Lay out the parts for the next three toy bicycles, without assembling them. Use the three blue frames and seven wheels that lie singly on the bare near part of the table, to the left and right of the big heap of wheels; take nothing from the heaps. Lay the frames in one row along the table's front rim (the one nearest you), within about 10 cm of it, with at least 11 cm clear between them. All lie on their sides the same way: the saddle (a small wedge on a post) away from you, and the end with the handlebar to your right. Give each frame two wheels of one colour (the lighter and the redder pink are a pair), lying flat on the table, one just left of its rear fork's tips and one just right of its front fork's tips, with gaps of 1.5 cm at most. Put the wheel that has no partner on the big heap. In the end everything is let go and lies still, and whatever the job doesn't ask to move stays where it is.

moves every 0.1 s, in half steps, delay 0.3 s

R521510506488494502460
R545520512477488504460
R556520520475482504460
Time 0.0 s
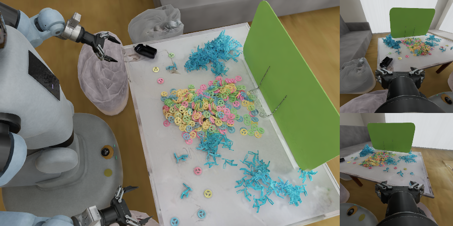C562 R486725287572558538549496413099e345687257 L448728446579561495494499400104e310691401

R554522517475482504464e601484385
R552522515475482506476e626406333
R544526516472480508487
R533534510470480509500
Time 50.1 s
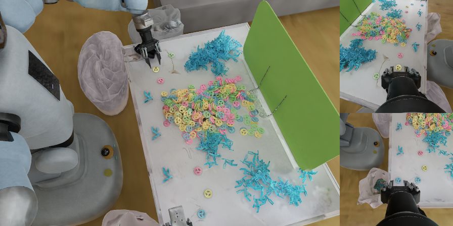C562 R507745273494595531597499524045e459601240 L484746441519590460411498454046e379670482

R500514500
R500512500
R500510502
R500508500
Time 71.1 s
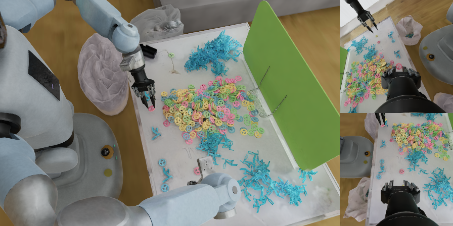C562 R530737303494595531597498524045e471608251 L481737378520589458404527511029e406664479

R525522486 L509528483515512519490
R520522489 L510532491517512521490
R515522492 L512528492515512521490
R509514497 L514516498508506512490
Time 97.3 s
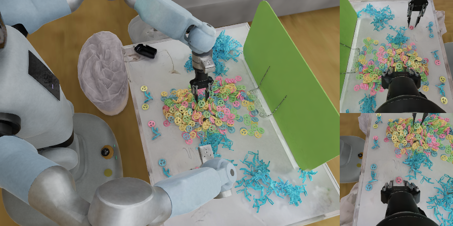C562 R531751319494595531597498523038e480617260 L535739388505596472402498478037e453638448

R499500504500498500490
R499500504500500500490
hold
hold
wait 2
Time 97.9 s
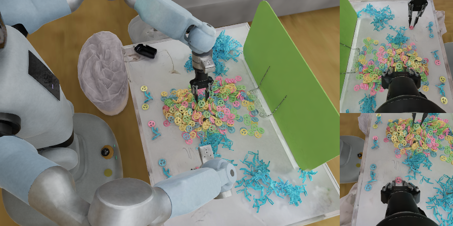C562 R531751319494595531597498524028e480616259 L535739388505596472402498478037e452638448

R496470501 L499470506
R493440505 L496442513
R477424516 L496432538
R457428525 L489444551
R437454534 L488460561
R435474536 L486470558
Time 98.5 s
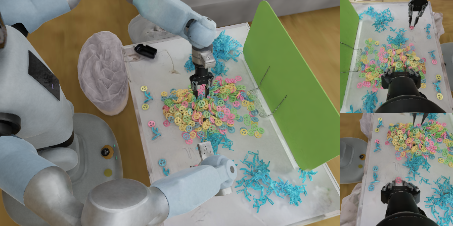C562 R528742321494595531597498523028e477612258 L534731391504596472402498478037e450634451

R454490523 L492484535
R458494521 L492484535
R453496527 L487482540
R437496534e490502484 L488476557
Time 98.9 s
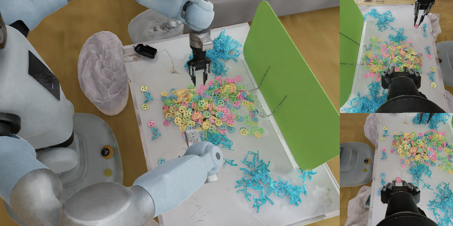C562 R517736327494595531597498524028e473606254 L531724402505596472402498478037e445629457

R439494534e492504485 L489478553
R443496535 L490480547
R444498533 L490480545
R448498530 L491482543
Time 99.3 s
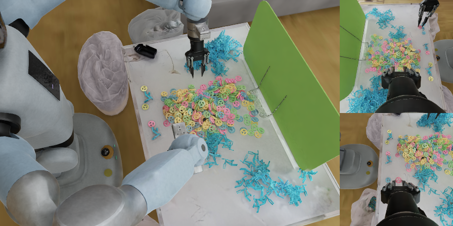C562 R507735332495595531597498523028e472606253 L529720411505596472402498478037e441627461

R451498528 L491482541
R453500527 L491484539
R455504527 L494484537
R460512522 L494486535e489482506
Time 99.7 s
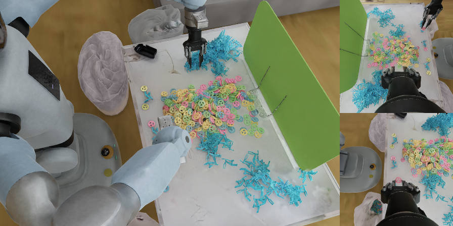C562 R496736339495595531597498523028e472606253 L527716420504596472402498478037e437624465

R464520518e514494527 L494488535e489482506
R475528514e517494533 L494488534
R484532510 L495488530
R491534507 L496490526
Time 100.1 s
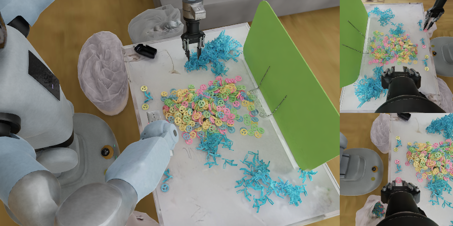C562 R489739344494595532597498523028e474607255 L525713426504596472402498478037e434622466

R495532507 L498492522
R499518506 L499496516
R501514506e509498520 L501498508
R503514507e510496522 L499500504
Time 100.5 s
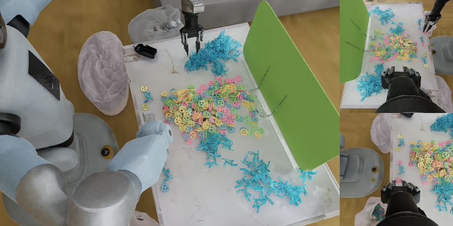C562 R486745345494595531597498524028e477608260 L524711431505596472402498478037e433621467

R502516500
R504514501 Le503486494
R502512502 Le503484492
R502512502
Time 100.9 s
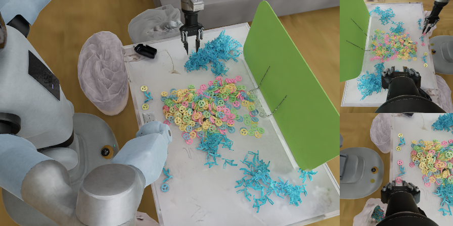C562 R486747346494595531597498524028e479609263 L524711431505596472402498478037e432620467

R502510502
R504506503
R504504503e504494513
R504502503500500500514e504492513
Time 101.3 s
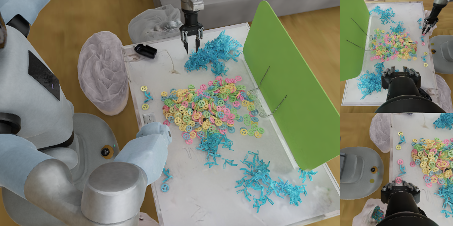C562 R486750346494595531597498524028e480610264 L524711432505596472402498478037e432619467

R505502497500500500513
R507500497500500498511
R505500497 Le503490494
R504498499 Le503490494
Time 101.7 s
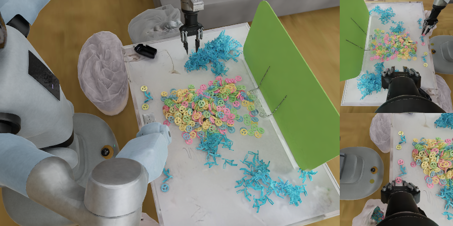C562 R486751347494595531597499524037e481610266 L524711431505596472402498478037e432619467

R504498499
R504498499
hold
hold
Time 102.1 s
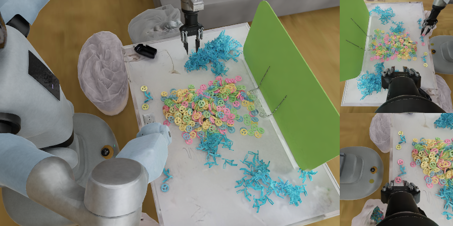C562 R486750347494595531597498524040e480610266 L524711431505596472402498478037e433618466

hold
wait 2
R501470494
R502438490
R509422471
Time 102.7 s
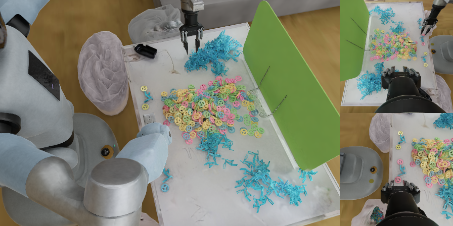C562 R486750346494595531597498524040e478607264 L524711431505596472402498478037e433617466

R512426451
R514440443
R513450449
R510458451
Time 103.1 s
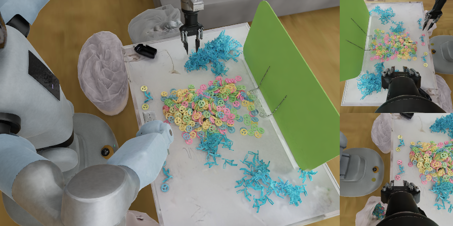C562 R488737340494595531597498524040e473602258 L524711431505596472402498478037e433617466

R512460453
R512462455
R511464457
R511466459
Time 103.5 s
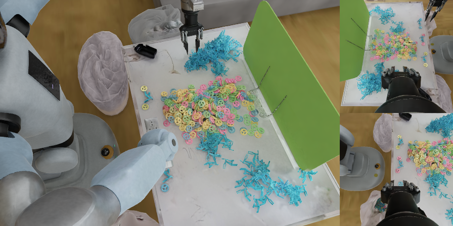C562 R490728330494595531597498524040e463596248 L524711431505596472402498478037e433617466

R513466460
R512468464
R512472465
R510474467e468508470
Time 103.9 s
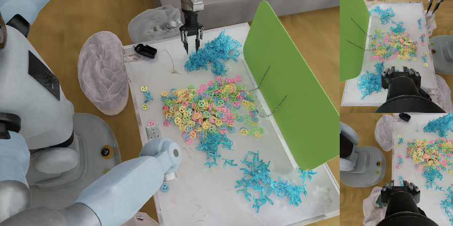C562 R492721321494595531597499524040e455594241 L524711431505596472402498478037e433617466

R512474467e470510471
R511476473
R510478475
R508480477
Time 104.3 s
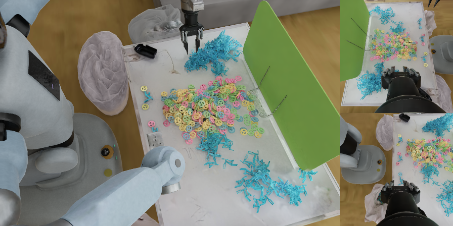C562 R494716314494595531597498524040e448594236 L524711431505596472402498478037e433617466

R508482477
R507484481
R507486483
R504492490
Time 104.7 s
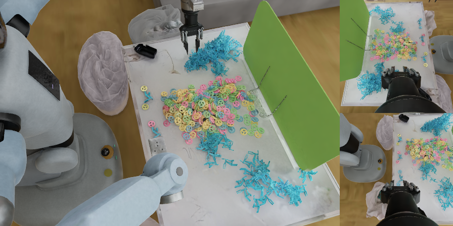C562 R495712309494595531597498524040e444594233 L524711431505596472402498478037e433617466

R503498496
hold
hold
hold
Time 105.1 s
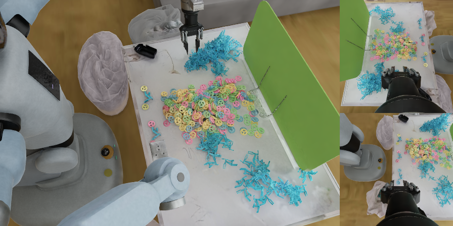C562 R496711307494595531597498524040e442594232 L524711431505596472402498478037e433617466

hold
hold
hold
hold
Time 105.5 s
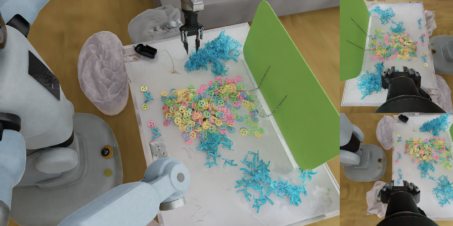C562 R496710307494595531597498524040e442594232 L524711431505596472402498478037e433617466

hold
hold
hold
hold
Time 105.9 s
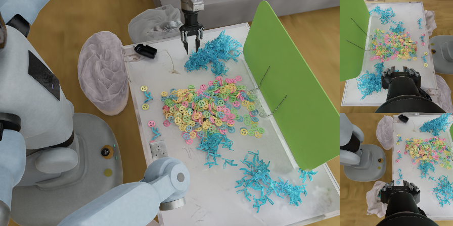C562 R496710307494595531597498524040e442594232 L524711431505596472402498478037e433617466

hold
hold
hold
hold
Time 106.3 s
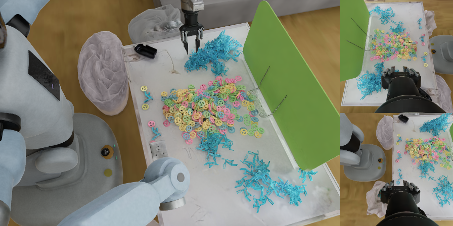C562 R496710307494595531597498524040e442594232 L524711431505596472402498478037e433617466

done
